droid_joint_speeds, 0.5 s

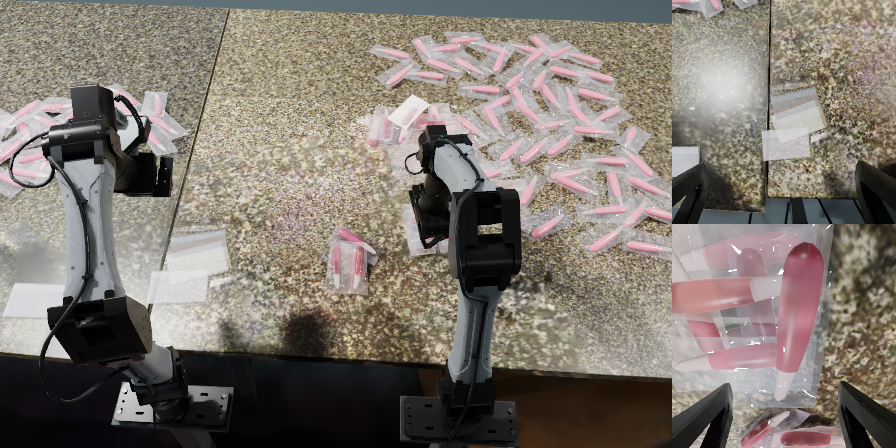R joints 7 114 89 -65 -3 87, 373 -204 74, 1 6 -100, -98 -18 -2, 70. L joints 14 78 98 -84 5 11, 278 312 305, 46 1 -89, 2 -100 0, 98. Camera -357 -56 1102, 58 3 -81, 5 -100 0

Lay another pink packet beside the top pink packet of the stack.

[0.26, -0.06, 0.13, -0.19, 0.04, -0.12, 0.08, 0.00, 0.00, 0.00, 0.00, 0.00, 0.00, 0.00]
